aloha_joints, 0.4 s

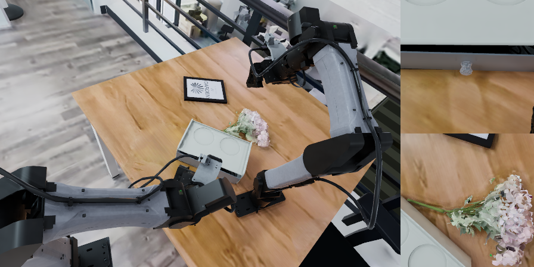R joints -12 78 98 -84 -7 -11, 277 -334 296, 45 2 -89, 1 -100 -2, 94. L joints -92 90 57 -19 -38 -38, 90 -93 127, 59 -50 -63, -66 -75 -1, 94. Camera -123 105 711, 50 -34 -80, -35 -92 18
[-1.604, 1.578, 0.992, -0.329, -0.657, -0.657, 1.00, -0.216, 1.353, 1.707, -1.469, -0.115, -0.196, 1.00]

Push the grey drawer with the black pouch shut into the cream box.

done
